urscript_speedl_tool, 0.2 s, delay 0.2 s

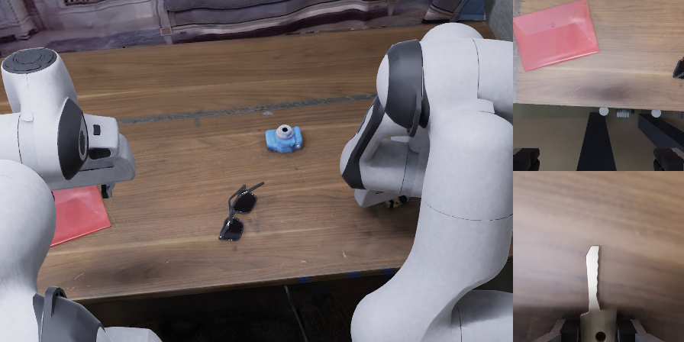R 301 1138 845, 0 100 0, 93 0 36, 23. L -290 852 642, 1 100 -2, 99 -1 16, 78. Camera 1148, 0 78 63, 100 0 0

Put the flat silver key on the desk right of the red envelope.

speedl(in_tool([0.162, -0.130, -0.113, 0.01, -0.02, -0.32]), a=5) # right
rq_move(188) # right
speedl(in_tool([0.000, 0.000, 0.000, 0.00, 0.00, 0.00]), a=5) # left
rq_move(0) # left
